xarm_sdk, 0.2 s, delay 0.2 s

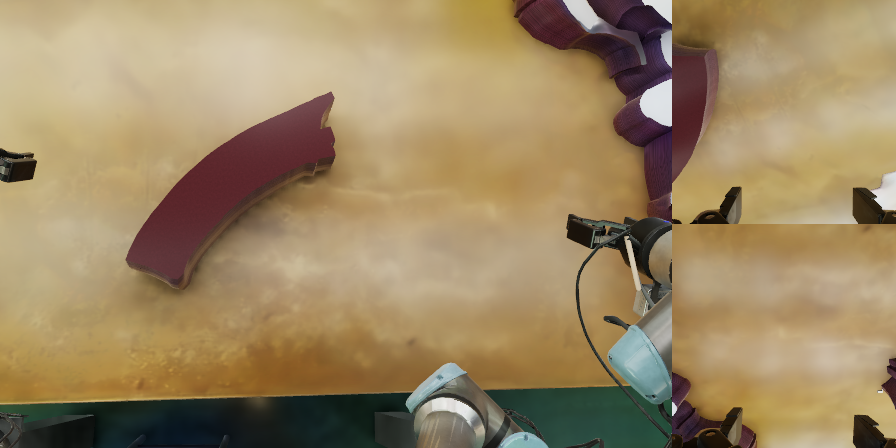R 375 -524 418, 48 1 -88, 0 100 2, 87. L 459 348 373, 42 -10 -90, 27 96 2, 87. Camera 147 -1 1236, 25 -15 -96, 0 -99 15
right.set_servo_cartesian([374.9, -523.9, 418.2, 178.9, 28.4, 179.2])
right.set_gripper_position(844)
left.set_servo_cartesian([459.3, 347.9, 373.0, 178.7, 25.7, 163.7])
left.set_gripper_position(847)

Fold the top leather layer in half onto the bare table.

right.set_gripper_position(850)
left.set_servo_cartesian([528.0, 204.6, 325.9, 178.6, 21.8, 152.1])
